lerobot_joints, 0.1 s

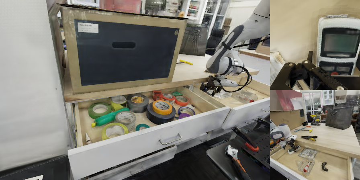R joints -3 38 -9 -126 24 169 -11, 529 -142 -133, 8 -3 -100, 38 92 1, 76. Camera 33 704 313, 78 -41 -48, -42 -90 9
{"j1.pos": -3.1, "j2.pos": 38.3, "j3.pos": -8.5, "j4.pos": -126.5, "j5.pos": 23.9, "j6.pos": 169.0, "j7.pos": -11.5, "grip.pos": 86}

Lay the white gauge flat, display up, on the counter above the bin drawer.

{"j1.pos": -3.3, "j2.pos": 37.9, "j3.pos": -8.4, "j4.pos": -127.0, "j5.pos": 24.1, "j6.pos": 169.1, "j7.pos": -11.6, "grip.pos": 86}
